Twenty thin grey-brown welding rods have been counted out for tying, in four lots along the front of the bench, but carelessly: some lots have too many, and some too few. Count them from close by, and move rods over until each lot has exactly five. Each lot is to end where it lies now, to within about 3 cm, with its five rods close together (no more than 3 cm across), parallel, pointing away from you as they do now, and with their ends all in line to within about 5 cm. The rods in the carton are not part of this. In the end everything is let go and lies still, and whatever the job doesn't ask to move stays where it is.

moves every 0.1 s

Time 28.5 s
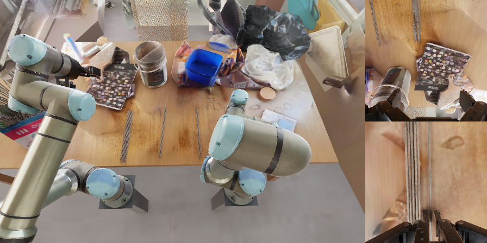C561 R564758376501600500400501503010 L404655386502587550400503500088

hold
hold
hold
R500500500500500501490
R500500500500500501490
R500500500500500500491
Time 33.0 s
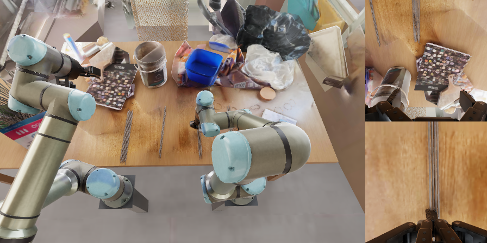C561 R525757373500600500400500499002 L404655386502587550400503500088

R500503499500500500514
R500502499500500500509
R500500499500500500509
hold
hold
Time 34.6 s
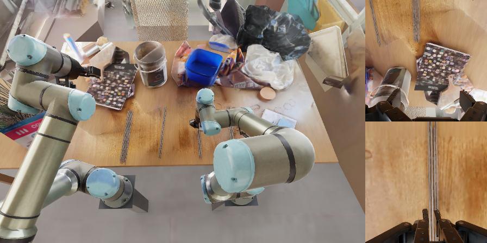C561 R525752373500600500400500499010 L404655386502587550400503500088

R500490501
R500495501
hold
hold
R494499504
R476497514502500502500
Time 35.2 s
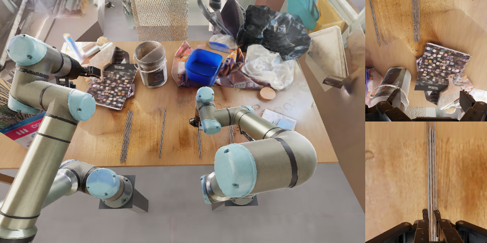C561 R524749374500600500400500499010 L404655386502587550400503500088

R449495526503501505500
R420495534504501508500
R394497532503501509500
R372501523503501510500
R357506508501501512500
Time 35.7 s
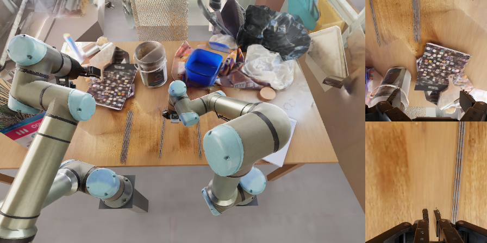C561 R480748385487599505401487500010 L404655386502587550400503500088

R354511491499501512500
R361515474497500512500
R377516464497500510500
R404515463497500508500
R440510473498500504500
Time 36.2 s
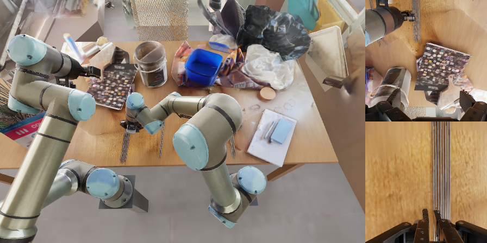C561 R425754371472596501404472502010 L404655386502587550400503500088

R474505487
R494502497
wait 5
R500502500
R500504500
R501505500
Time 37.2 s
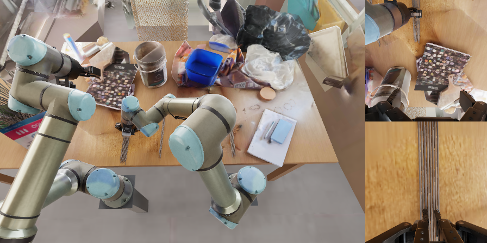C561 R421755369471596501404471502010 L404655386502587550400503500088

R501505499
R501504499
R500504499
R500502499
hold
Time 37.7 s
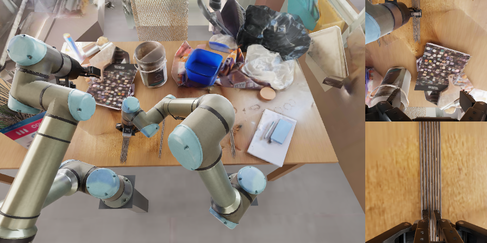C561 R421757369471596501404471502010 L404655386502587550400503500088

R501501499
R502501499
R504501499
R506501499
R507501499
R507500500
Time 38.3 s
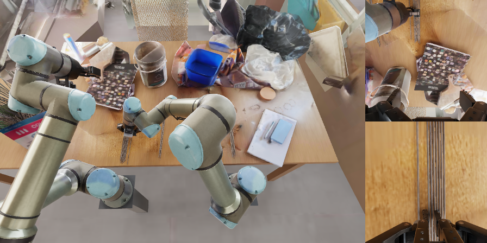C561 R423757369471596501404471502010 L404655386502587550400503500088

R505499500
R503496500
R501493500
R502493500500500497500
R503495500500500495500
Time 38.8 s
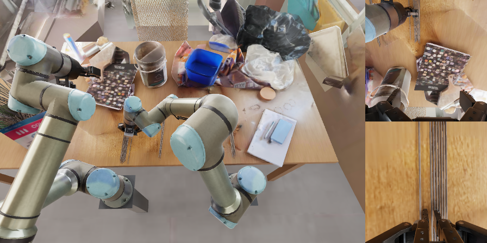C561 R424756369473596501404473502010 L404655386502587550400503500088

R503497500500500493500
R503497500500500494500
R502497500500500494500
R503499500499500494500
R503500500499500494500
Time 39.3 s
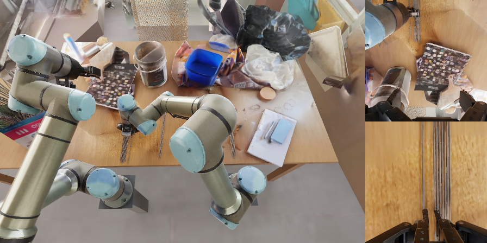C561 R426755369483599500402483502010 L404655386502587550400503500088

R503501500500500493500
R502501499500500492500
R502501499500500492500
R502502500499500492500
R502502500500500492500
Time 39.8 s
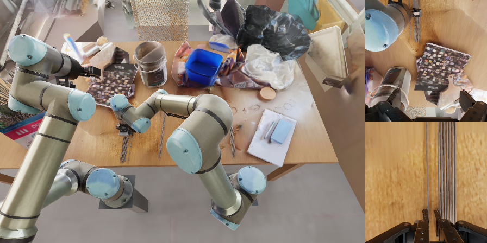C561 R427756369495600500400495502010 L404655386502587550400503500088

R502502500500500492500
R501501499500500496500
hold
hold
hold
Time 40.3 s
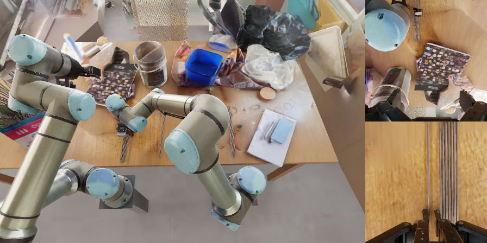C561 R427756369500600500400500502010 L404655386502587550400503500088

hold
R501502500
R502505500
R502507500
R501505500
R500502500
hold
